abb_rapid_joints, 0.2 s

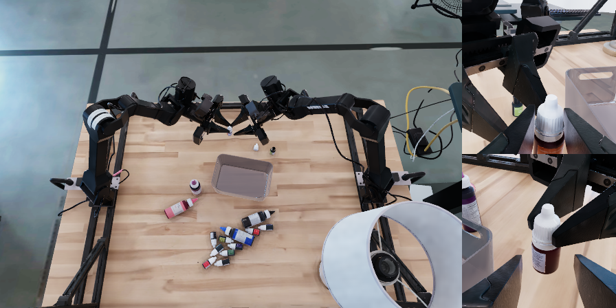R joints -40 119 72 11 -55 -32, 209 5 119, -33 89 -32, 93 36 2, 31. L joints 45 118 61 36 69 18, 204 30 136, -42 -90 -15, -91 42 4, 17. Camera -304 12 1019, 42 1 -91, -1 -100 -1
T_ROB_R: MoveAbsJ [-39.9,119.0,72.1,11.1,-55.2,-32.0], vmax, fine, tool0;
T_ROB_R: g_MoveTo 31.5;
T_ROB_L: MoveAbsJ [45.3,118.4,61.1,35.8,68.5,18.4], vmax, fine, tool0;
T_ROB_L: g_MoveTo 16.5;

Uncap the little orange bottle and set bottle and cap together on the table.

T_ROB_R: MoveAbsJ [-38.6,121.0,72.8,14.3,-54.6,-30.2], vmax, fine, tool0;
T_ROB_L: g_MoveTo 0.0;
